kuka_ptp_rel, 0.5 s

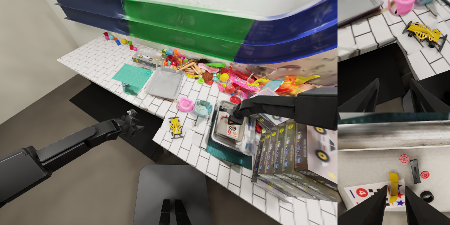R joints -59 44 109 -61 -56 27 35, 517 -358 27, 1 0 -100, 89 -46 0, 28. L joints 10 -51 -50 100 40 -8 -24, 453 190 111, 46 -54 -70, -75 -66 1, 47. Torso joints 20. Base. Camera 222 28 645, 50 1 -87, 1 -100 0

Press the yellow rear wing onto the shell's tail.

R: PTP_REL {A1 0.34, A2 -0.42, A3 0.02, A4 0.91, A5 0.13, A6 0.10, A7 -0.43}
R: GRIP(28.5)
L: GRIP(48.2)
